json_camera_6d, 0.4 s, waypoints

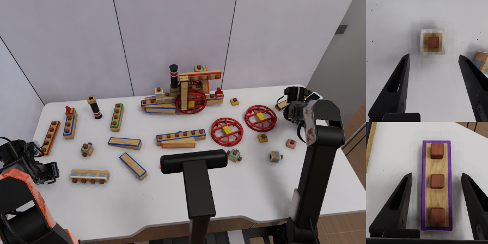R 513 -19 1057, 63 6 78, 57 64 -51, 55. L -454 173 851, -16 17 97, 95 -24 19, 55. Camera 830, 0 -62 -78
{"right": {"position": [0.513, -0.019, 1.057], "rotation": [0.531, -0.762, -0.371, 0.569, 0.645, -0.511], "gripper": 0.055}, "left": {"position": [-0.454, 0.173, 0.851], "rotation": [-0.270, -0.955, 0.122, 0.950, -0.244, 0.194], "gripper": 0.055}}

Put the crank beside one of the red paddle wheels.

{"right": {"position": [0.513, -0.019, 1.057], "rotation": [0.537, -0.758, -0.371, 0.569, 0.650, -0.504], "gripper": 0.012}, "left": {"position": [-0.453, 0.173, 0.851], "rotation": [-0.269, -0.955, 0.122, 0.951, -0.243, 0.194], "gripper": 0.054}}
